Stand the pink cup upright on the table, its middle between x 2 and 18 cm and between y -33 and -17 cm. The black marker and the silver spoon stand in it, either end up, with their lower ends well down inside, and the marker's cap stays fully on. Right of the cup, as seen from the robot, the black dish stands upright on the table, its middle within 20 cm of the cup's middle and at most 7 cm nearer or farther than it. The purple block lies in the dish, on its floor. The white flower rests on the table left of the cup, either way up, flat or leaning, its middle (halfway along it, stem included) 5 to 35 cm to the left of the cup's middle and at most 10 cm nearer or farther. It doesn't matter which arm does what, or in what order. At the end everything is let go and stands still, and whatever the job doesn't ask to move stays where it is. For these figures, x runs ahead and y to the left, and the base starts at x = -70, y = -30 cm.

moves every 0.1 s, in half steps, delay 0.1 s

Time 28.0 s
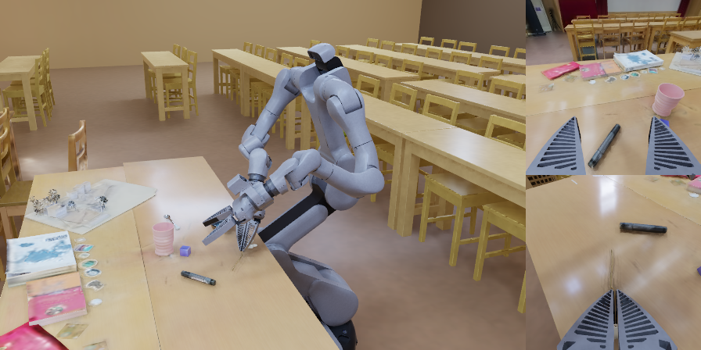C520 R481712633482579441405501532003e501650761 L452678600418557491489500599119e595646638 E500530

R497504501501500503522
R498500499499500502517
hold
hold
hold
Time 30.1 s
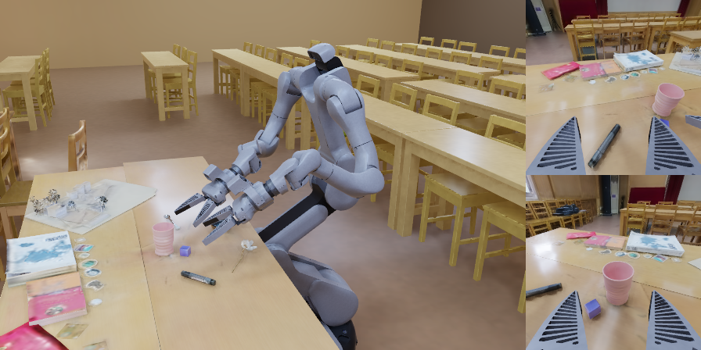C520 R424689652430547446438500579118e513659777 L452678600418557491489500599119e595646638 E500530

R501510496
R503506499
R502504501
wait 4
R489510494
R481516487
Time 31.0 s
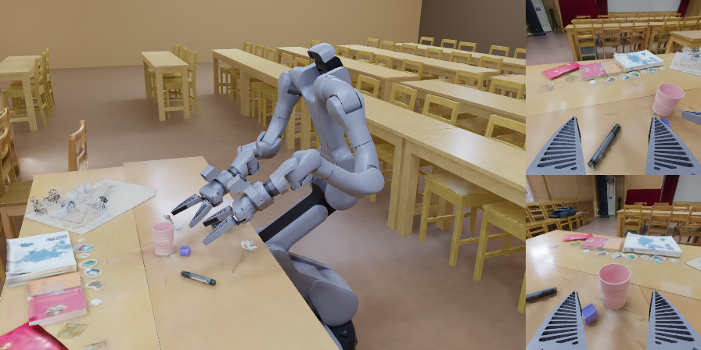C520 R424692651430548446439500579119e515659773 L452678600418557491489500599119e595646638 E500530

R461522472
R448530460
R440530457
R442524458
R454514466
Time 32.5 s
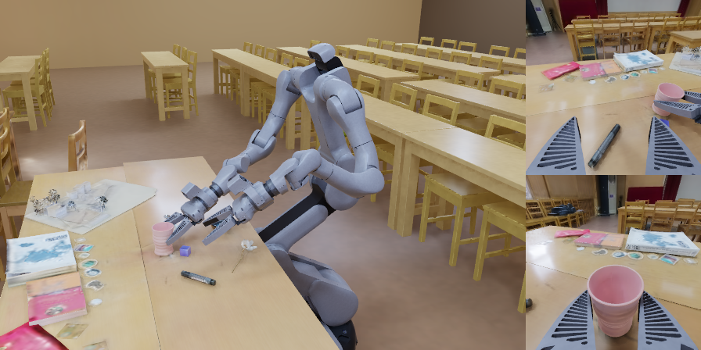C520 R408703639431547446439500579081e508653760 L452678600418557491489500599119e595646638 E500530

R499474502498498499490
R511446504500494500490
R521428507500492500490
R560422515500486500490
R594428526502480501490
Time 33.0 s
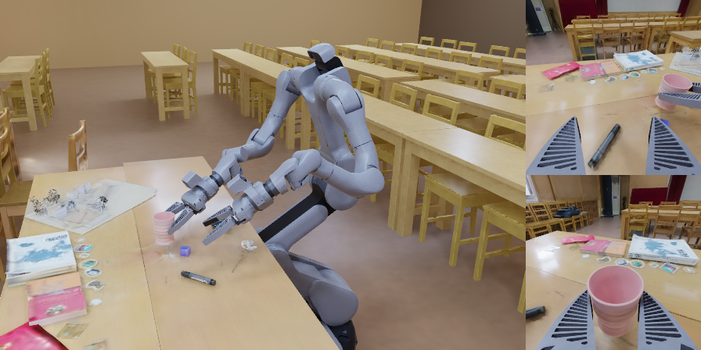C520 R414688640434547441434501575081e508655766 L452678600418557491489500599119e595646638 E500530

R623460536502476501490e537528573
R632484541502476501490e547528581
R640520541503474499490
R639536539503474499490
R613560535503478499490
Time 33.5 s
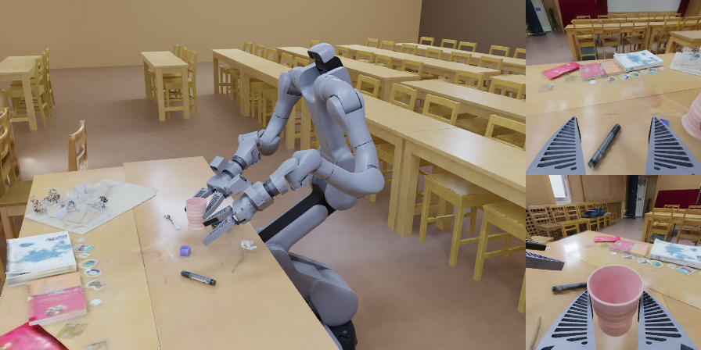C520 R446684648449547429419500559081e515659783 L452678600418557491489500599119e595646638 E500530

R584570527500484500490
R546562519500492500490e529500547
R522550511500496500490
R509528505
R503512503
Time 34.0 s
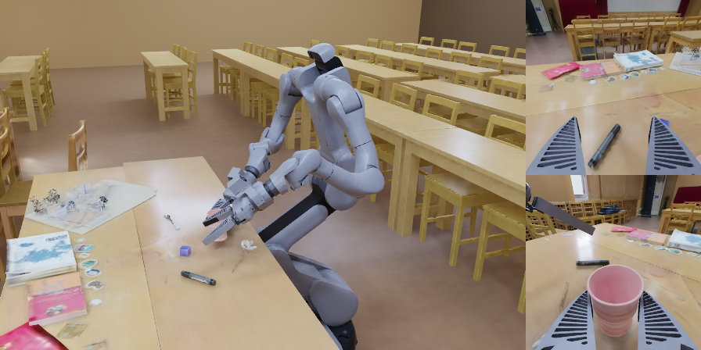C520 R457696652455547425415501552081e520660796 L452678600418557491489500599119e595646638 E500530

hold
hold
R503512503
R506524506
R504528506
R503526503
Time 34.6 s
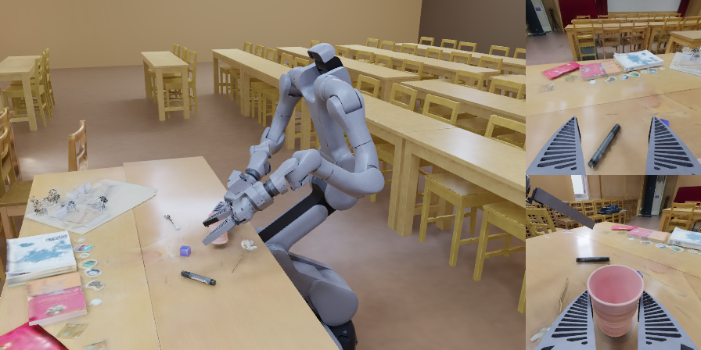C520 R458700652454547425415501552081e521660797 L452678600418557491489500599119e595646638 E500530

R502514501500500500529
R502506501500500500529
R500500500500500500527
R502502501500500500505
hold
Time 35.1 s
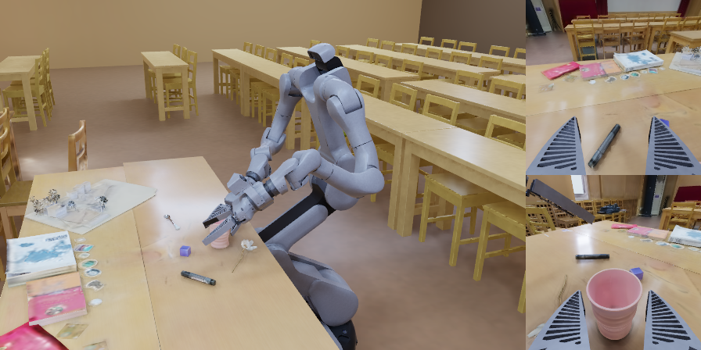C520 R458701652454547424415501552108e522660798 L452678600418557491489500599119e595646638 E500530

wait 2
R506490513
R515480526502498501500
R526460550
R535446568503498497500
R509432551510490495486
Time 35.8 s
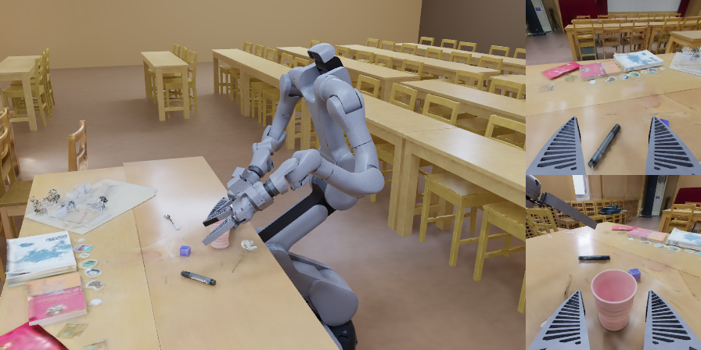C520 R462694660455548424414501551108e518658801 L452678600418557491489500599119e595646638 E500530

R476422528515482494486
R424438482516476497474
R395466447518474495483
R377508439518476497480e357448409
R383536441516478497489
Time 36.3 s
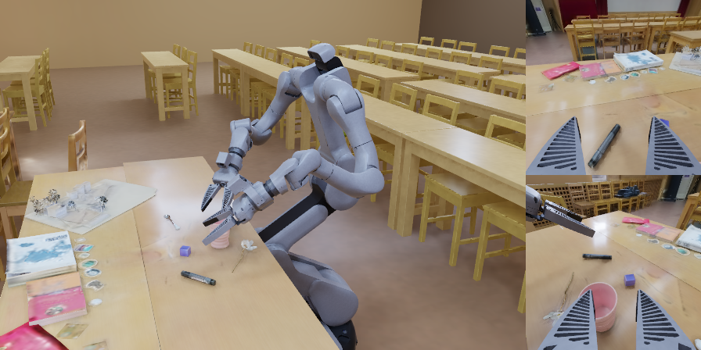C520 R448687656475561425406501533069e499652794 L452678600418557491489500599119e595646638 E500530

R407560457511484497490
R423558465506490500500
R456548473504494501500
R470534482504498501500
R500500500500500500500 B500500500
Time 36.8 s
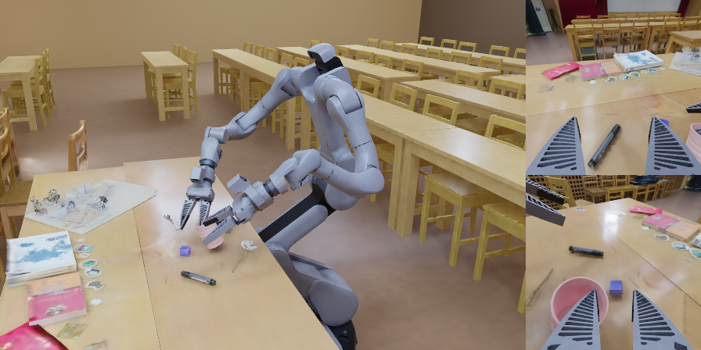C520 R433698648483565426403501524059e484645784 L452678600418557491490500599119e595646638 E500530

R500500500
R501508503
R502492501
R502492501
hold
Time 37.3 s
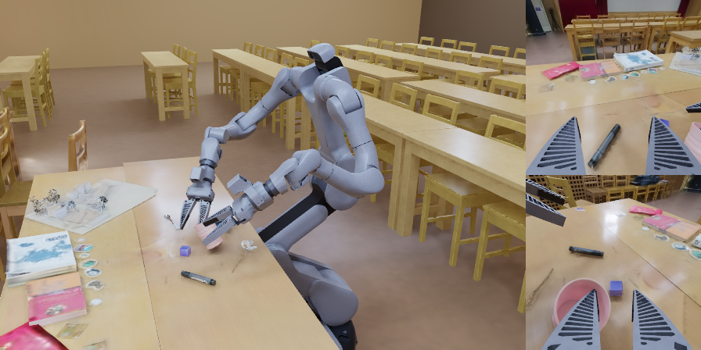C520 R434698648482565426403500524059e484645784 L452678600418557491489500599119e595646638 E500530

hold
R503496499
R507496498
R509494497
R512494495
R512494495
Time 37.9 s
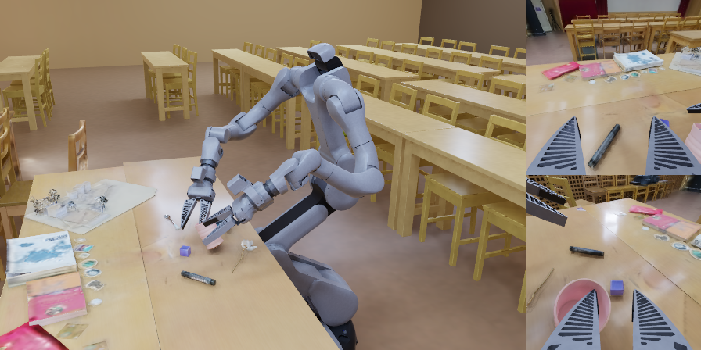C520 R435697648482565426403500524059e485645784 L452678600418557491489500599119e595646638 E500530

R513494494
R513496494
R513496494
R510496495
R510494495
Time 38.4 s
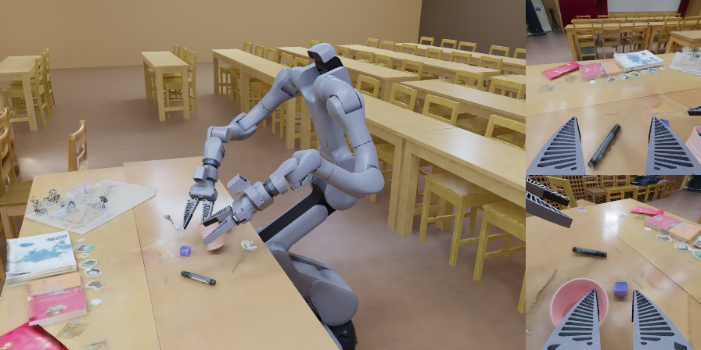C520 R437697647482565426403500524059e485645784 L452678600418557491489500599119e595646638 E500530

R512494495
R513496494
R510498495
R510496495
R512496495
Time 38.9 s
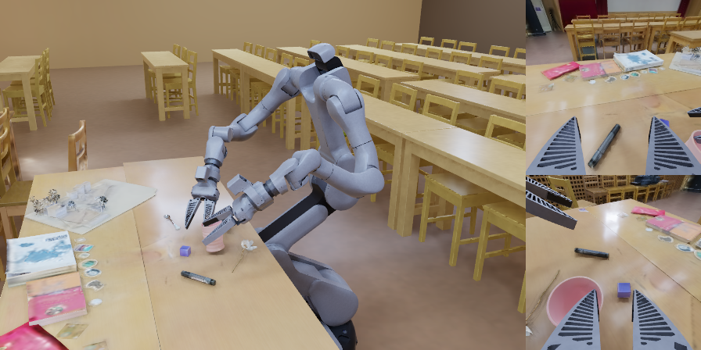C520 R439696646482565426403500524059e486646783 L452678600418557491489500599119e595646638 E500530

R515496494
R510498495
R510498495
R510498495
R512498495
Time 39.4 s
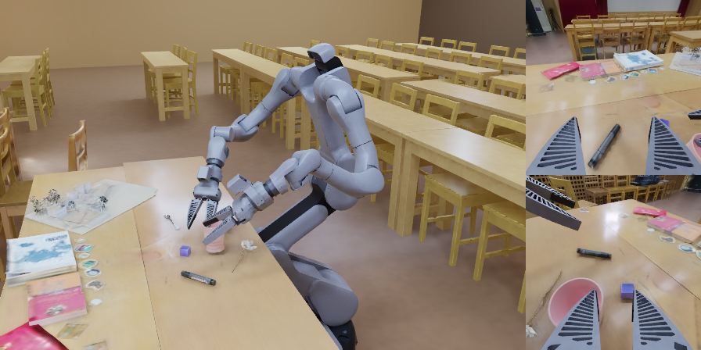C520 R441696645482565426403500524059e487647783 L452678600418557491489500599119e595646638 E500530

R514500496
R514500496
R510500495
R509500497
R509500497
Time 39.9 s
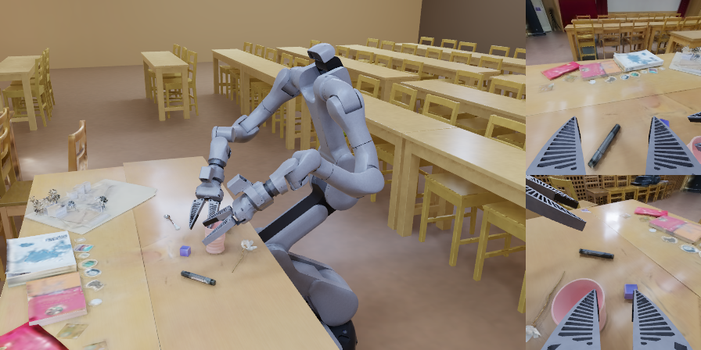C520 R443696645482565426403500524059e488647782 L452678600418557491489500599119e595646638 E500530

R507500498
R507498498
R504500499
R504500499
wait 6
R501492503
R501484504
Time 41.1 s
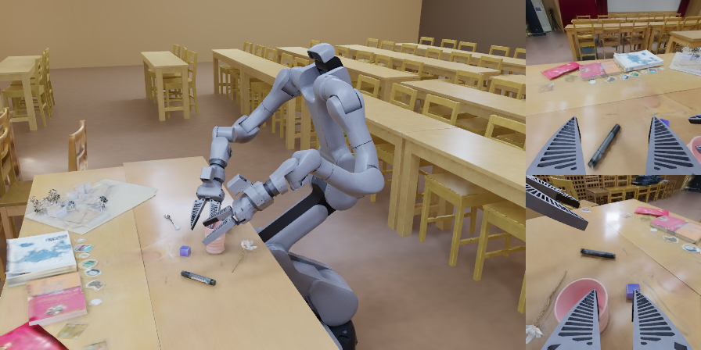C520 R444696645483565426403501524059e488647782 L452678600418557491489500599119e595646638 E500530

R499470510
R499462515
R504442527502498501500
R507426538504496499500
R513458576513492500520
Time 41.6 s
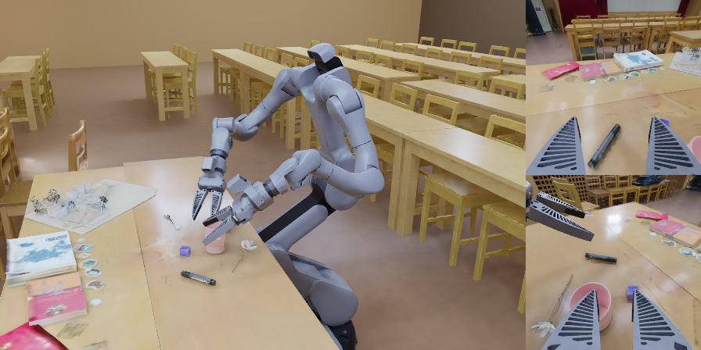C520 R446684649484566427403502523059e485645786 L452678600418557491489500599119e595646638 E500530

R524498607519488500520
R527526624523486499528e467460588
R525534624521488500519e468452597
R514534626520490502525
R519534622519488500517
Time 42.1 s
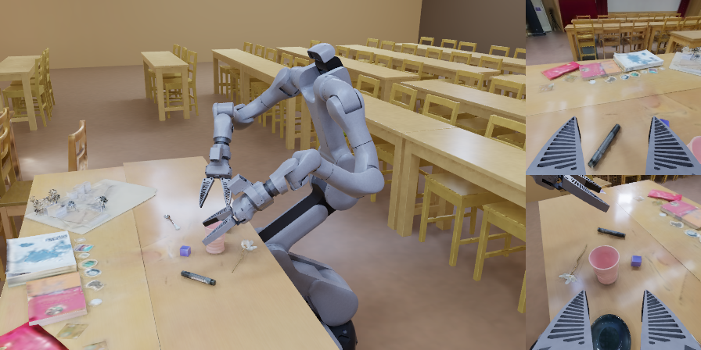C520 R454688677493578438401500511101e479637801 L452678600418557491489500599119e595646638 E500530

R522534608519490500517
R511530594516492501510e490446568
R509530557513494500507e486454544
R490516524506496502500
R489506503
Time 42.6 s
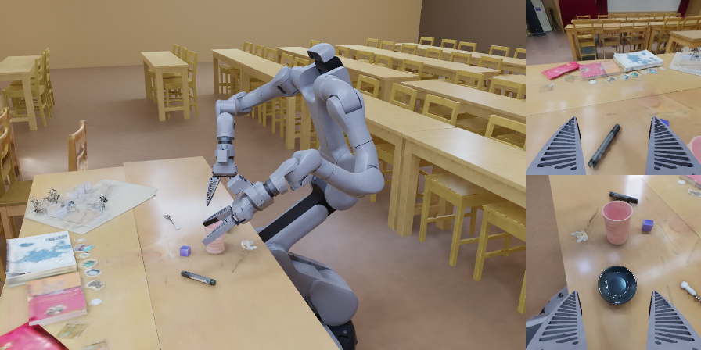C520 R461697696500585448400502503118e478629814 L452678600418557491489500599119e595646638 E500530

R488500498
R492498498
R494498498
R494498498
R494498498
R494498498
R496500501
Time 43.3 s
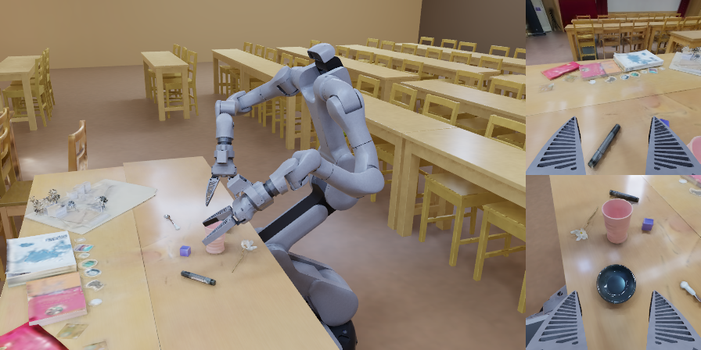C520 R459696695499585447400501503119e477628814 L452678600418557491489500599119e595646638 E500530

hold
hold
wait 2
R499514491
R497528482500502500500
R500548468
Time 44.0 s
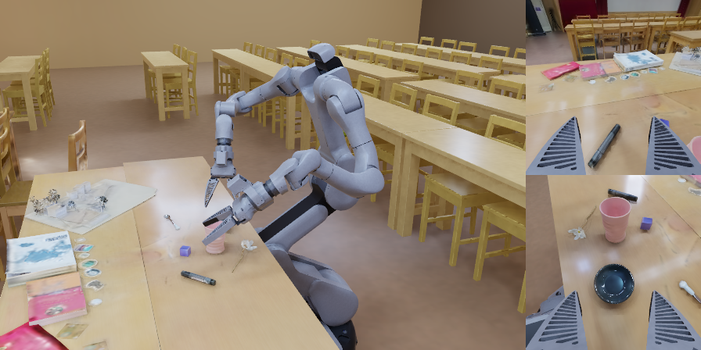C520 R458699694498585448400500504119e478629813 L452678600418557491489500599119e595646638 E500530

R501564458e502520473
R504556461e500514475
R494534467
R497522478
R501518484
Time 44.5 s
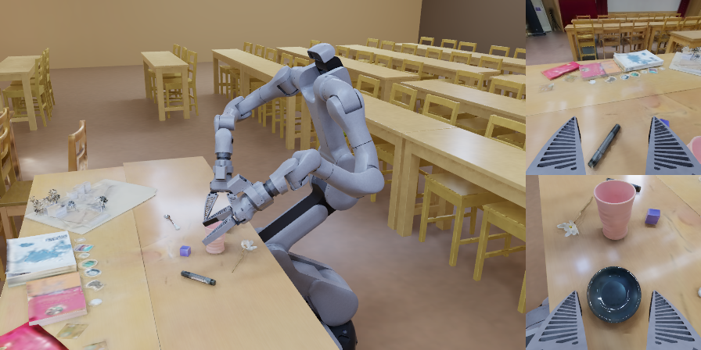C520 R458711687498585448400500504119e478633808 L452678600418557491489500599119e595646638 E500530

R503510490499500502460
R506504496500500500460
R505502497500500500460
R504502499500500500460
R502502501500500500460e497494503
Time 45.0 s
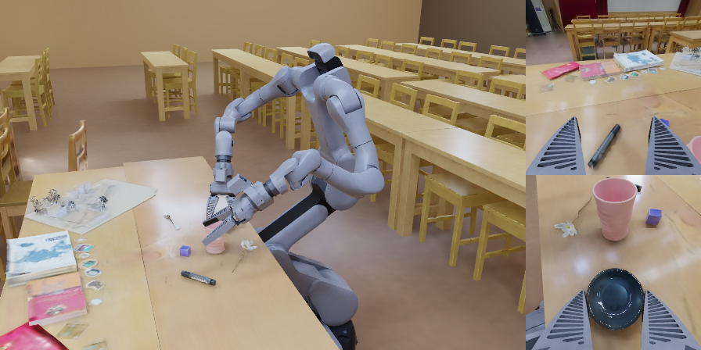C520 R458712686498585447400500504095e478633807 L452678600418557491489500599119e595646638 E500530

R502502501500500500460e495494503
R501488503
R501476503
R485452499500510500490
R473438498500516500490
